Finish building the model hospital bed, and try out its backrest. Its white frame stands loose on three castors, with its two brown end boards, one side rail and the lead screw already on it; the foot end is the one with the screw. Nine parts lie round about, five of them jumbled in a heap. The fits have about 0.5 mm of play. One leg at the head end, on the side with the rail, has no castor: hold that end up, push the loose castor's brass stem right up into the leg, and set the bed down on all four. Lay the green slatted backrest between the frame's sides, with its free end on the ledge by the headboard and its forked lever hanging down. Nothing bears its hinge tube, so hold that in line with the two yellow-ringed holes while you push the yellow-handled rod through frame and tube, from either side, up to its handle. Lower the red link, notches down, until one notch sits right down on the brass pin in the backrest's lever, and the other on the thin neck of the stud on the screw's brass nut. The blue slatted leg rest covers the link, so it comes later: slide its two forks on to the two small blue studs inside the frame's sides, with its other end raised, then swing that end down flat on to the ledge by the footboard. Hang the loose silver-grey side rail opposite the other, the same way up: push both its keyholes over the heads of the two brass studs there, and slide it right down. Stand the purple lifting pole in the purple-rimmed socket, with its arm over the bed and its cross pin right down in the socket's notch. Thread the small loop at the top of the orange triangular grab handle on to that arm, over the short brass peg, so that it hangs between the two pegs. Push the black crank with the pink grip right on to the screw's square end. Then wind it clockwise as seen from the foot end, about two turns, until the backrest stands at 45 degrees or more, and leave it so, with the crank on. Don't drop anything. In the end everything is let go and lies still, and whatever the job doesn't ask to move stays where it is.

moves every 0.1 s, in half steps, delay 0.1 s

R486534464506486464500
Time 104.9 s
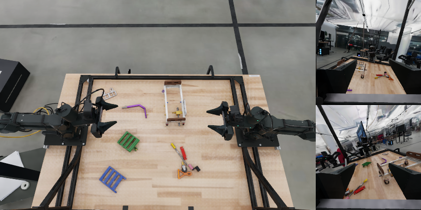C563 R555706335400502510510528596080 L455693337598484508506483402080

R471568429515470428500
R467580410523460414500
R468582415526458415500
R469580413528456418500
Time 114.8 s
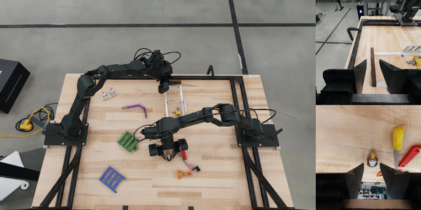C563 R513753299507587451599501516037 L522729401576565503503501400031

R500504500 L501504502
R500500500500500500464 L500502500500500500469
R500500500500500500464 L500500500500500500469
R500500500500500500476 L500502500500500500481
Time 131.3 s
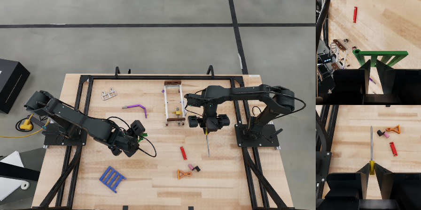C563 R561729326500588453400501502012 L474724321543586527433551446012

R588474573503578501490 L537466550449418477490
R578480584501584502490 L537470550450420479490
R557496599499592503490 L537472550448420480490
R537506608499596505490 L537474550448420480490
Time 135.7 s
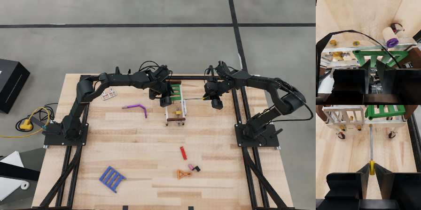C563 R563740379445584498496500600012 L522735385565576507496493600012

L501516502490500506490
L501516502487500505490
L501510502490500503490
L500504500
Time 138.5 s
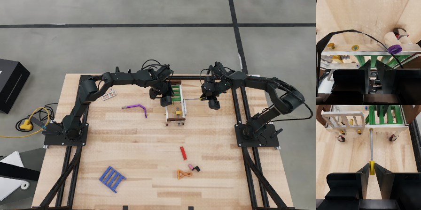C563 R559740378445584498496500600012 L522738385561579502496500600012

hold
hold
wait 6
R481500500
R462500499
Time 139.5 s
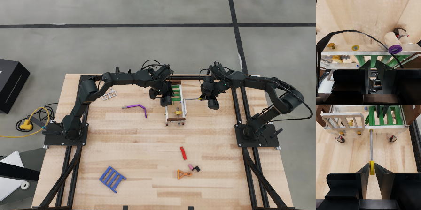C563 R558740378445584498496500600012 L522738385561579502496500600012

R455500499
R458500500
R455500499
R455500499
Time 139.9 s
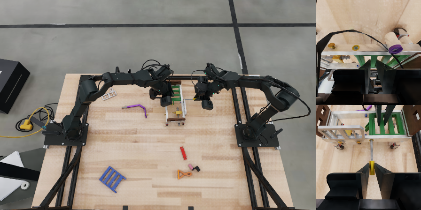C563 R550740378445584498496500600012 L522738385561579502497500600012

R455500499
R457500498
R467500499
R478498502
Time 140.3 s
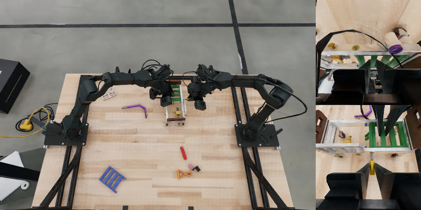C563 R541740378446584498496500600012 L522738385561579502497500600012

R484498500
R484500500
R484500500
R484500500
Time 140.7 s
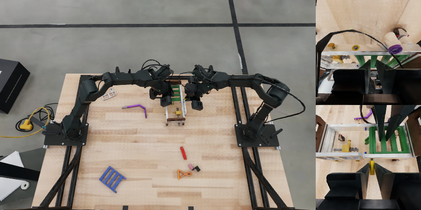C563 R537740378446584498496500600012 L522738385561579502496500600012

R491500501
hold
hold
hold
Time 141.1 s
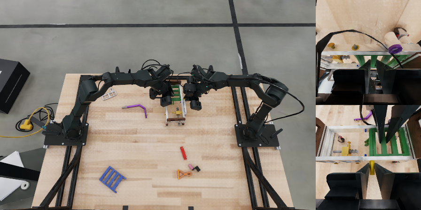C563 R536740378446584498496500600012 L522738385561579502496500600012

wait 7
R498500501499500503514 L501500502500502500514
R498500501499500503510 L501500502500502500507
R500500500500500500508 L502500499500502500505
hold
hold
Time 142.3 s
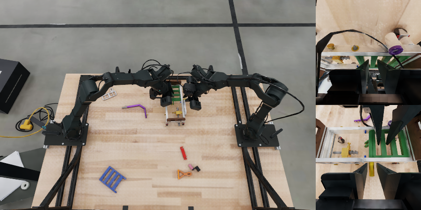C563 R536740378445584498496500600021 L522739385561579501497501600019

hold
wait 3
R512480500 L486478499
R523460500 L471458499
R532456476496498493505 L454454490518516499500
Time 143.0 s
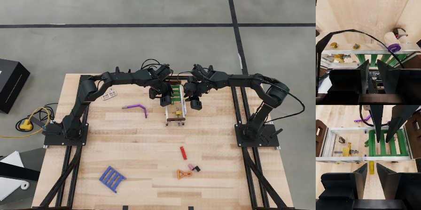C563 R537737378445584498497500600021 L521736385561579501497501600019

R536462451489496486505 L448460482536532497500
R532480413485492474515 L441474472555552498500
R526490391484490465513 L438478467568564497500
R513500378487488459520 L435482464573568498500
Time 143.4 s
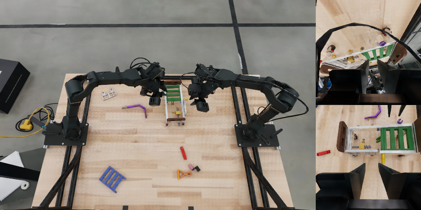C563 R543731366456589489493508599033 L510728381564577505523474594019

R507504379491490457514 L435484464575566497500
R497510381498488457520 L435488464576564499500
R489514383502488457513 L435488464577562501500
R477516388509486460519 L434490463579560504500
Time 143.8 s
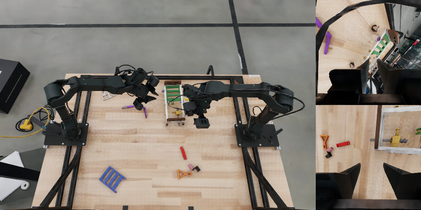C563 R544732341486597483488516598058 L497724374570570511557435550019

R471520389511486461513 L434494463581558503500
R462524393518486464513 L433496466583556502500
R455528394522484466506 L432498464582556505500
R444532403525484471500 L432498464583554506500
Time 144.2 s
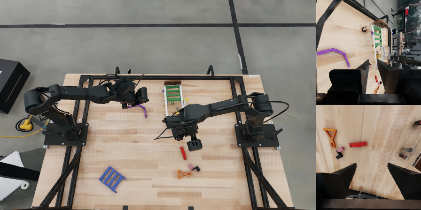C563 R537736319513599492482510598077 L484722366576563517565426482019

R437534410526484473500 L434500463586552507500
R460520449515490486500 L432506464587548509500
R488506484505496497500 L432506464587546509500
L432514464589544510500
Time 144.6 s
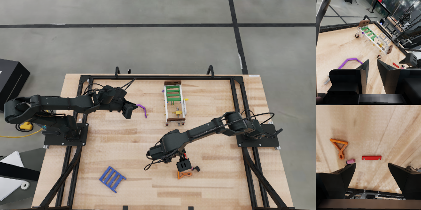C563 R528742305527596507474500597078 L471722359581554522549457424019

L434514463589544510500
L459512478555526507500
L485506495517508501500
hold
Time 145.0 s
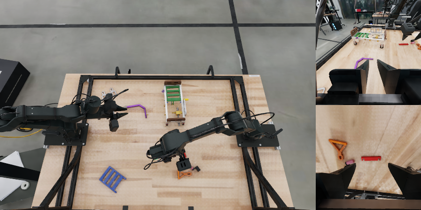C563 R528742305526596507474500597078 L461724354585546525528502404019

hold
hold
hold
R510522501503500489500
R519548505505498481500
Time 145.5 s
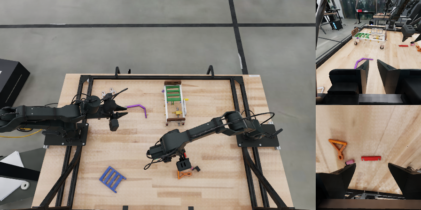C563 R528742305527596507474500597078 L460724354585546525529500404019

R517548506504498484500
R511534503503498489500
R505522501
R504520500
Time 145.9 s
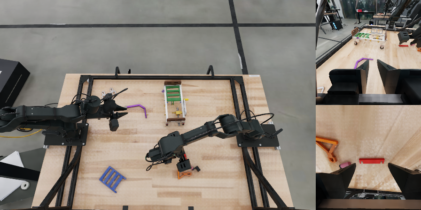C563 R531750306536593510473500596078 L460724354585546525529500404019

R503518501
R503518501
R501512502
R500506500
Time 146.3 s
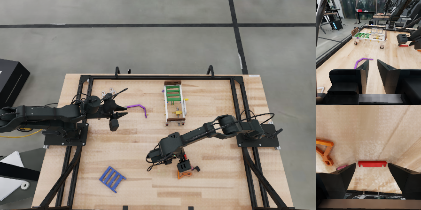C563 R532753306537593510473501596078 L460724354585546525529500404019

R500502500500500500460
R501500502500500500460
R500500500500500500460
R500502500500500500460
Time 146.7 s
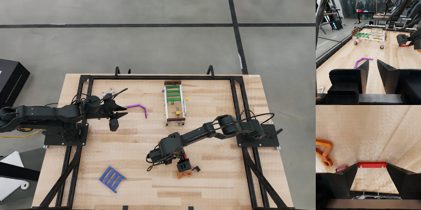C563 R532754306537593510473501596067 L460724354585546525529500404019

R500502500500500500460
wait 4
R497482499
R496464498503500501490
R487458501523514514490
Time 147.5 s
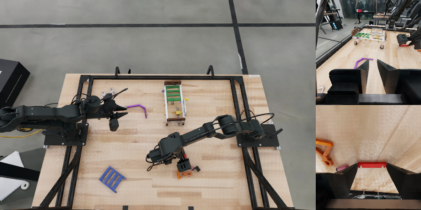C563 R531752306537592510473500596067 L460724354585546525529500404019

R479462503543526526490
R473474505556538539490
R468480505559542549490
R468488505555542558490
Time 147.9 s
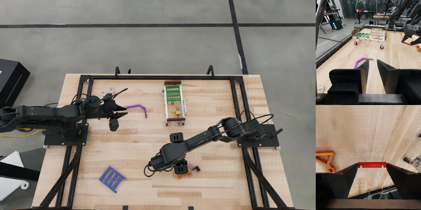C563 R528746307523592532494469595067 L460724354585546525529500404019

R468490505551540563490
R470496504541538569490
R469498502537536574490
R470506504530534578490
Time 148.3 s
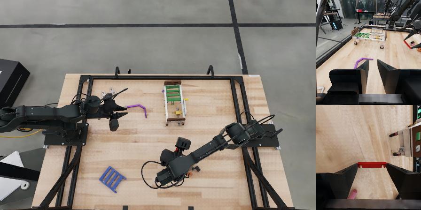C563 R522745308497581559538446575067 L460724354585546525529500404019

R469506502526530582490
R472510503520528584490
R468512501515524587490
R474518504508518577490
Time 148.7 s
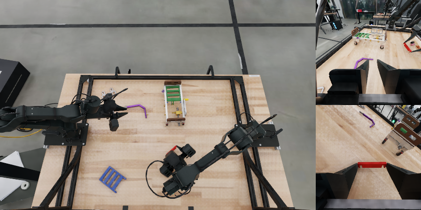C563 R516747308470559575577469556068 L460724354585546525529500404019

R478522502505512567490
R487518501503506540490
R493514500501502518490
R497512499
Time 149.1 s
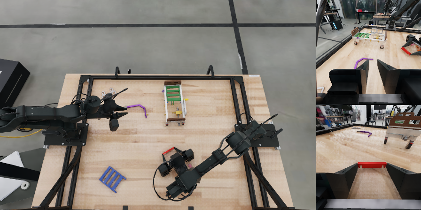C563 R512751308456542579587499549068 L460724354585546525529500404019

R499512498
R499506498
hold
hold
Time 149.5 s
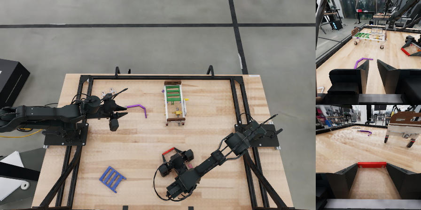C563 R512753308456541580587499549068 L460724354585546525529500404019

hold
R500500500500500500514
R500500500500500500512
R500500500500500500510
hold
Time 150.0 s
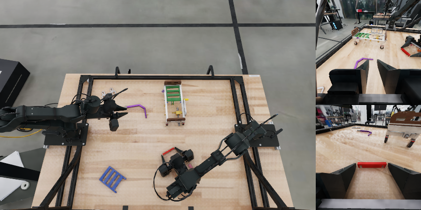C563 R512753308456541580587499549078 L460724354585546525529500404019

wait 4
R504488495
R506478490
R506472487495504503500
R507472489490508503500
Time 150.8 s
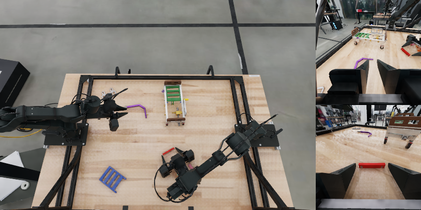C563 R513750307456542579587500549078 L460724354585546525529500404019

R506478494470524508495
R502484499452538513495
R498488504439552515490
R498490504436556517493
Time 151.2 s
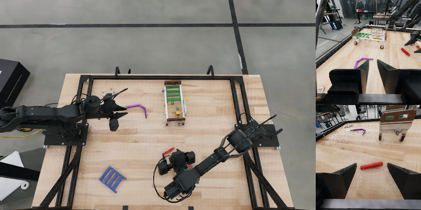C563 R514746306468557575595515529073 L460724354585546525529500404019

R498490504436560517490
R499490505438562516493
R497488502439566515490
R498488504443566513493
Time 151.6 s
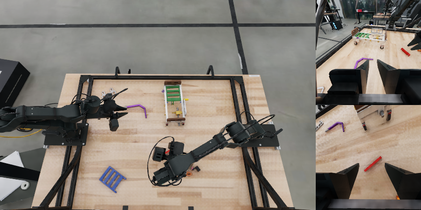C563 R513744307488584554593528478060 L460724354585546525529500404019

R497488502443568510492
R498488504443568510495
R497488502442568509500
R498488504442570504500
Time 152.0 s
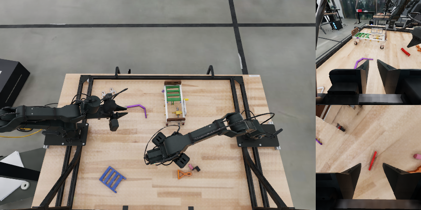C563 R513742308499598520569515429051 L460724354585546525529500404019

R496494500466542502500
R499498498488514500500
R502500496
hold
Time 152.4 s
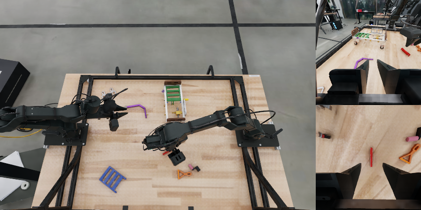C563 R512740308500600501549500413051 L460724354585546525529500404019

hold
hold
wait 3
R500508500500500500489
R500520500500500500489
